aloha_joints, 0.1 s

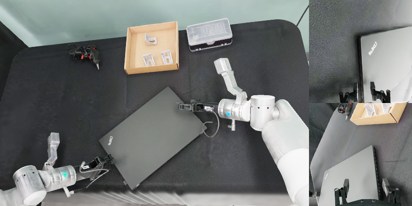R joints 46 41 -64 -58 81 30 38, 528 -136 50, 36 83 -43, 43 -56 -71, 69. L joints -33 66 73 -117 -140 -2 28, 338 121 32, 39 -51 -77, 47 -61 64, 27. Camera 136 -222 873, 43 21 -88, 4 -98 -21
[-0.568, 1.144, 1.273, -2.033, -2.443, -0.035, 0.488, 0.38, 0.798, 0.709, -1.117, -1.008, 1.415, 0.515, 0.669, 0.99]

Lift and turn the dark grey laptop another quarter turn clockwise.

[-0.563, 1.093, 1.283, -2.013, -2.428, -0.084, 0.502, 0.38, 0.793, 0.683, -1.129, -0.990, 1.401, 0.501, 0.675, 1.00]
